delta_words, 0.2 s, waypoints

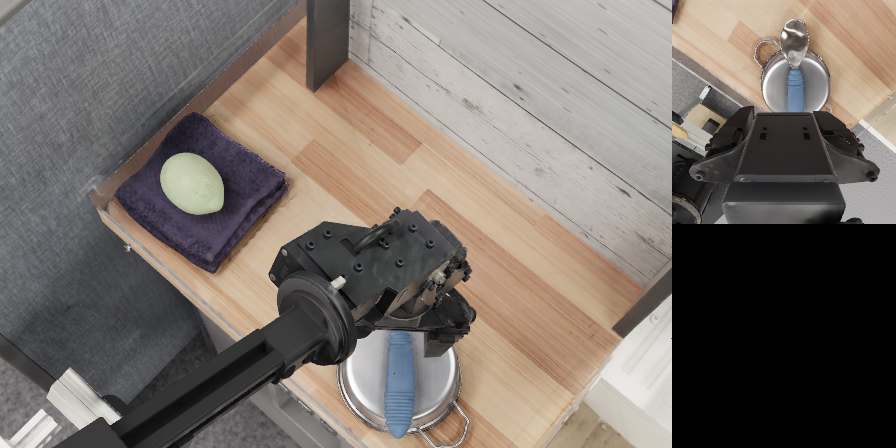R 37 648 177, -2 100 -2, 100 2 -5, 55. Camera 763, 0 93 37, 100 0 0

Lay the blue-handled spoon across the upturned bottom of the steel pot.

R right 2 up 11 near 2 tipaway 1 tipright 1 open 1
